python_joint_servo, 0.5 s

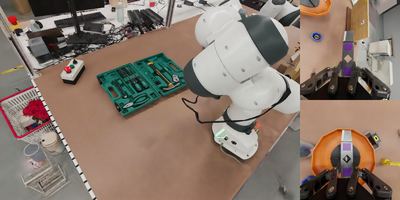R joints 18 21 41 -122 -41 132 89, 340 -66 127, 23 -13 -96, -5 -99 12, 44. L joints 90 64 -117 -165 12 115 18, 131 269 247, -57 -38 -73, -75 -13 65, 44. Camera -51 1145 757, 46 -46 -76, -63 -77 8
right.servo_j([0.316, 0.370, 0.711, -2.126, -0.711, 2.300, 1.549])
right.gripper.move(0.044)
left.servo_j([1.563, 1.113, -2.046, -2.877, 0.211, 2.012, 0.307])
left.gripper.move(0.044)

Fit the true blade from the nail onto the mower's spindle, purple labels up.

right.servo_j([0.333, 0.410, 0.688, -2.124, -0.754, 2.327, 1.582])
right.gripper.move(0.004)
left.gripper.move(0.004)
